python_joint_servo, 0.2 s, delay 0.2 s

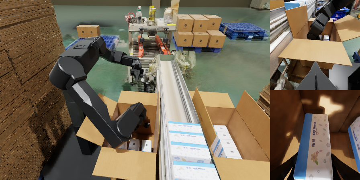R joints -50 24 89 -95 -108 -67 64, 263 -70 136, -51 14 -85, -4 -99 -14, 56. L joints 9 -56 -20 107 59 -58 -19, 296 171 360, 13 -96 -26, -99 -13 0, 0. Camera 386 -788 933, -9 82 -56, 99 11 0
right.servo_j([-0.867, 0.418, 1.556, -1.664, -1.879, -1.174, 1.125])
right.gripper.move(0.056)
left.servo_j([0.157, -0.974, -0.347, 1.865, 1.022, -1.006, -0.327])
left.gripper.move(0.000)

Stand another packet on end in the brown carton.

right.servo_j([-0.892, 0.435, 1.542, -1.724, -1.889, -1.221, 1.140])
right.gripper.move(0.071)
